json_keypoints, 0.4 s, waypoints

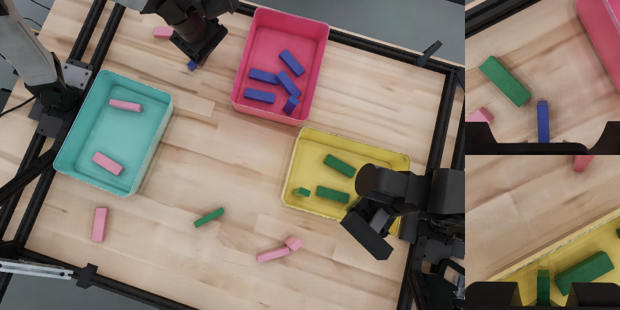R -12 -280 31, -26 15 -95, 46 89 2, 12. L 190 195 34, 26 -12 -96, -43 -90 0, 43. Camera -119 1 710, 16 5 -99, 31 -95 0
{"right": {"points": [18.3, -297.9, 145.2, -19.5, -293.9, 30.3, -5.1, -265.6, 30.9]}, "left": {"points": [159.8, 210.2, 149.0, 176.8, 166.9, 33.9, 204.1, 224.1, 33.9]}}

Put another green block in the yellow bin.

{"right": {"points": [19.9, -298.7, 141.8, -16.8, -290.5, 27.4, -7.5, -272.8, 27.4]}, "left": {"points": [167.4, 210.8, 137.8, 184.9, 167.2, 22.8, 211.1, 226.4, 22.5]}}
